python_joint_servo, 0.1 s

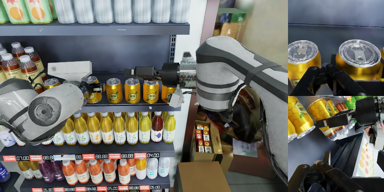R joints 33 -21 -3 -117 83 125 -58, 421 153 181, 8 99 -15, -81 15 57, 81. L joints -24 -56 27 -149 70 155 123, 477 330 86, 92 14 -37, 17 -98 6, 67. Camera -108 2 474, 81 16 -57, 19 -98 0
right.servo_j([0.575, -0.362, -0.059, -2.041, 1.450, 2.189, -1.006])
right.gripper.move(0.081)
left.servo_j([-0.423, -0.986, 0.469, -2.605, 1.218, 2.711, 2.149])
left.gripper.move(0.067)

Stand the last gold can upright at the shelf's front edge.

right.gripper.move(0.082)
left.servo_j([-0.372, -0.896, 0.456, -2.586, 1.332, 2.766, 2.052])
left.gripper.move(0.027)
